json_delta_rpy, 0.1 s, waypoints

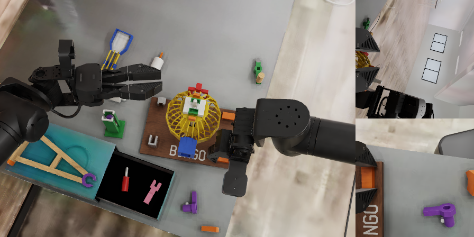R 386 -87 24, 1 1 -100, 19 98 1, 39. L 516 87 245, 10 -99 -8, -96 -11 26, 28. Camera 154 42 1013, 33 0 -94, -1 -100 0

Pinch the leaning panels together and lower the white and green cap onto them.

{"right": {"position": {"x": -2.3, "y": -4.3, "z": -1.0}, "rotation": {"roll": -0.2, "pitch": 1.0, "yaw": -0.5}, "grip": 0.00}, "left": {"position": {"x": 0.1, "y": 0.4, "z": 0.1}, "rotation": {"roll": 0.0, "pitch": 0.2, "yaw": -0.4}}}
